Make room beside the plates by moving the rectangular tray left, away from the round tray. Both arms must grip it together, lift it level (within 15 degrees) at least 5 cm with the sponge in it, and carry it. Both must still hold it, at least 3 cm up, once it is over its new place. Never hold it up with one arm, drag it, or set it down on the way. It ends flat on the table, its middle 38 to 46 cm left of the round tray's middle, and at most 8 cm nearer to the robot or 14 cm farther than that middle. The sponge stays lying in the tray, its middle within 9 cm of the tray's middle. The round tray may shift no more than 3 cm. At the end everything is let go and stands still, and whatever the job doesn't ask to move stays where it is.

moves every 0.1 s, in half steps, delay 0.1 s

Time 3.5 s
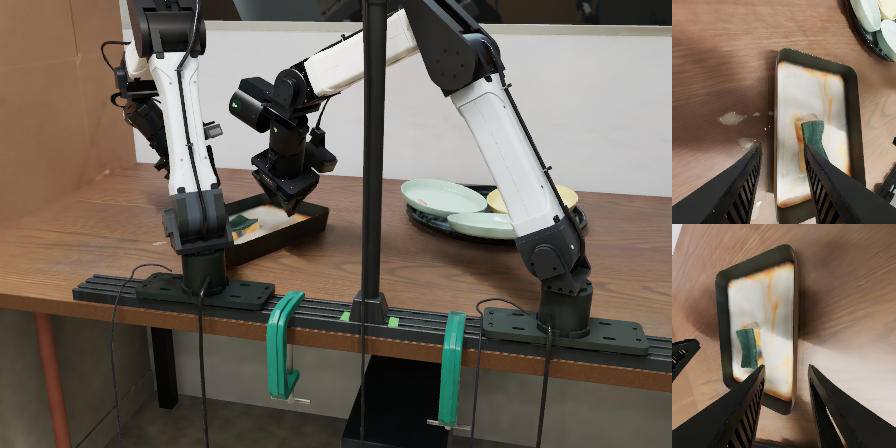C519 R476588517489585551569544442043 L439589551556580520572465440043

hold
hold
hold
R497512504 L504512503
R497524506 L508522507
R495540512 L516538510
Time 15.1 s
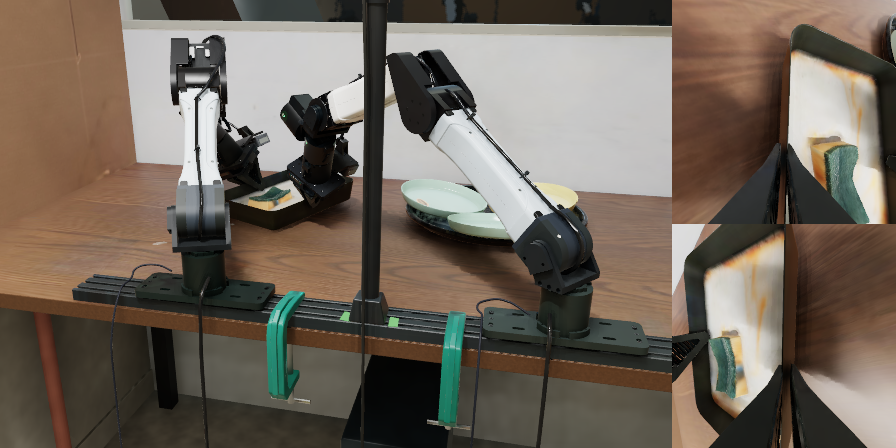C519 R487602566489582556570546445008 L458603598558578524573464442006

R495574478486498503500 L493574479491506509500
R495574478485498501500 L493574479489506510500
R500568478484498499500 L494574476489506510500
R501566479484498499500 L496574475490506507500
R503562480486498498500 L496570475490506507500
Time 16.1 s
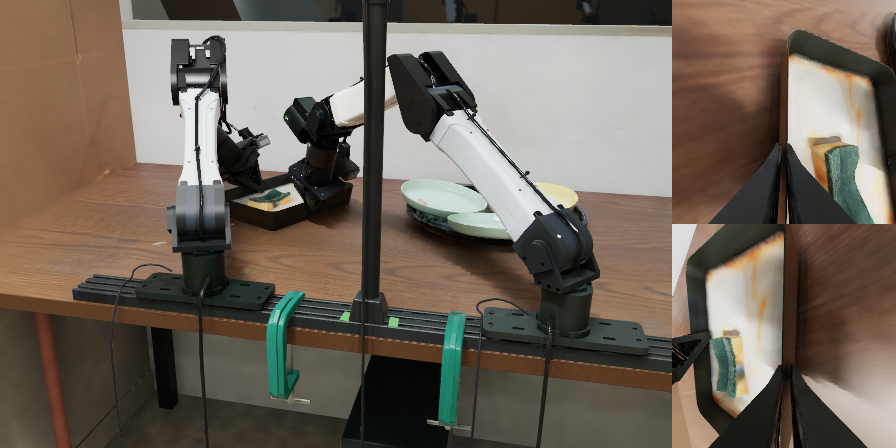C519 R487604566487583554567548443017 L458605599557578525573465442015

R506498499489496488527 L490492512499506516530
R495484512500494496507 L491492514506510520510
R497486508503492496500 L494492505507510517505
R501494502501492493500 L496490500507512517500
R502476499502492495500 L496468497509512518500
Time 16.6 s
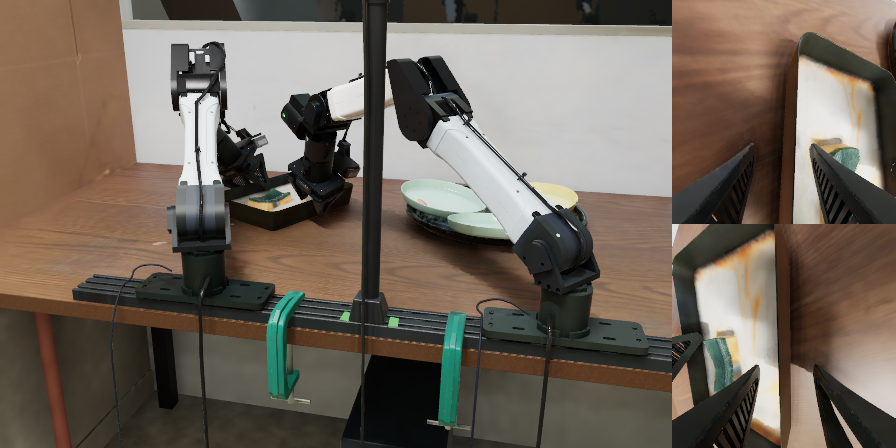C519 R487603565489586549567543439054 L457605600557579523574462445054

R504452498504492495500 L497446499512512519500
R504422500508492498500 L496416500516510519500
R504392503512492501500 L497386504524512519500
R502366504516492505500 L497362506531512520500
R500350504520492508500 L497350506533512521500
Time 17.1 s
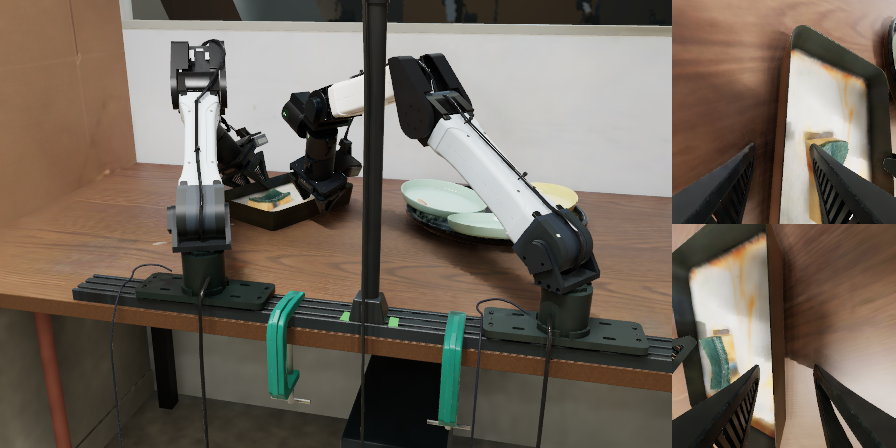C519 R489601563491587548567541438054 L457601597557579521575460446054

R499364503519492506500 L497366504531512520500
R502388499515492503500 L498388501528510519500
R504424500511492499500 L498422501523510518500
R504444500508492498500 L499440498518510518500
R503450501508492498500 L499452498516510519500
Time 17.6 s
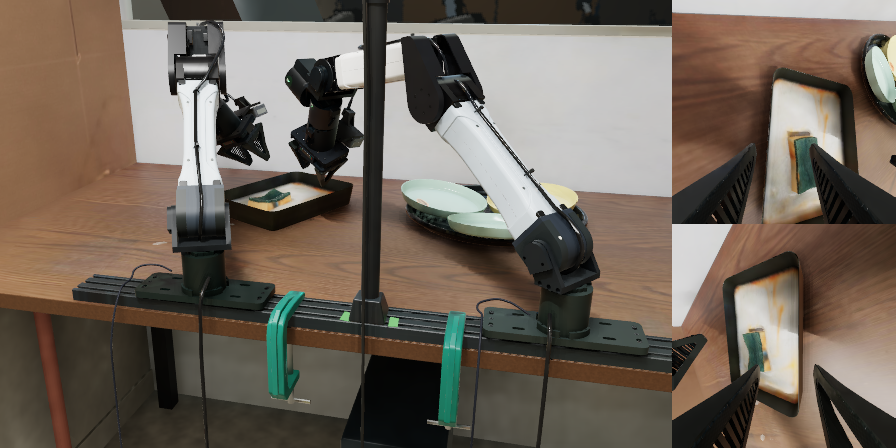C519 R489586563487584553565547441054 L457587598556578528575466443054

R501450502508492498500 L499454498516512519500
R503450501508492498500 L498454496515512517500
R501450502508492498500 L499454498516512519500
R500452504508492498500 L500456500515510517500
R500462504508492498500 L498466501513508511500
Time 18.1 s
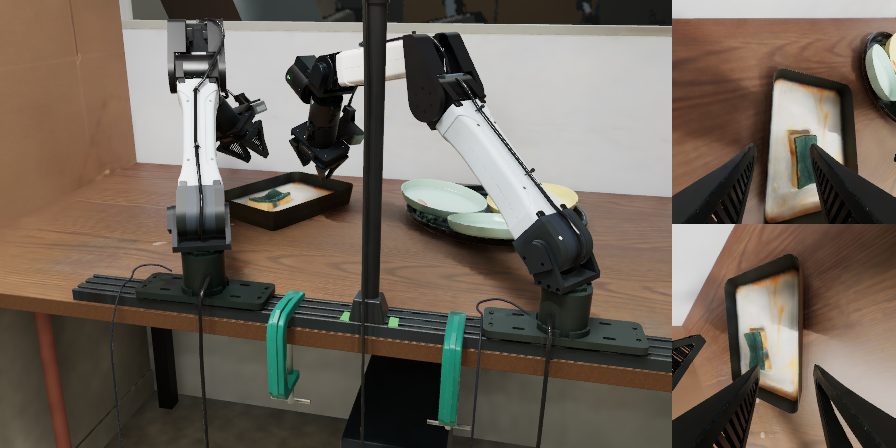C519 R489584563486584553566548442054 L456584598554579529576470442054

R501480502505494497500 L502484499506506508500
L504500500
R503510501 L505506502
R503514501 L506504503
R500514500 L504506503
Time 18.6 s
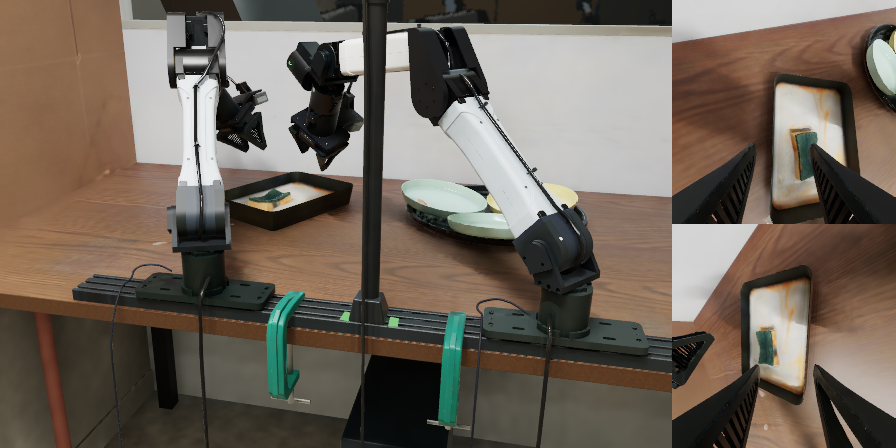C519 R488579563485582556568550446054 L456580598550581531575477438054

R500514500 L502508499
R503512501 L502508499
R503512501 L502508499
R503512501 L502508499
R502512499 L502508499
R502512499 L502508499
R500512500 L502508499
R502512499 L500508500
R500512500 L500508500
R500512500 L500508500
R502512499 L502508499
R500512500 L502508499
R500512500 L502508499
R500512500 L500508500
R500510500 L500506500
R500506500 L500506500
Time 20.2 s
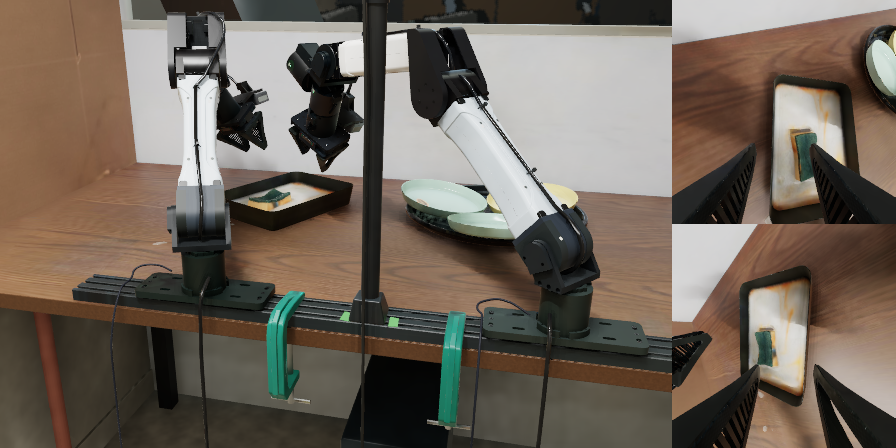C519 R489579563485582555568549446054 L456580598551580531575477438054

hold
hold
hold
hold
hold
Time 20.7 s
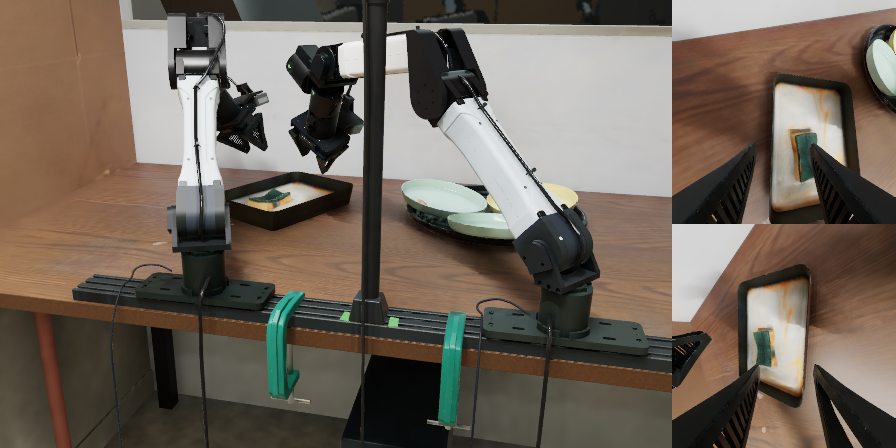C519 R489580563485582555568549445054 L456581598551580531575476438054

hold
hold
hold
hold
hold
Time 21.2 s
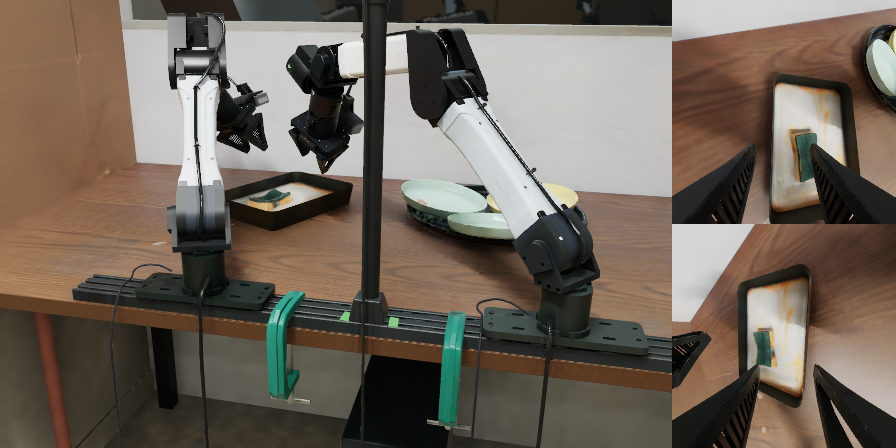C519 R489580563485582555568549445054 L456581598551580531575476438054

done
